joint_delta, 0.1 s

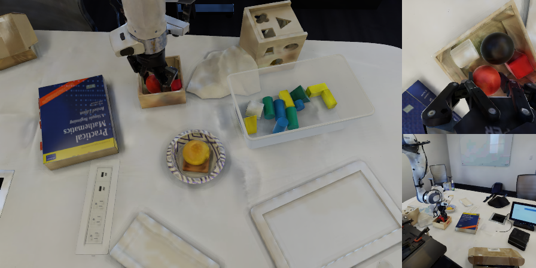R joints 8 44 -6 -134 1 177 27, 464 3 49, -1 -6 -100, 42 91 -6, 49. Camera 986 145 749, -46 -1 -89, -1 100 -1

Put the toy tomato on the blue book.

R516394480459485424488461
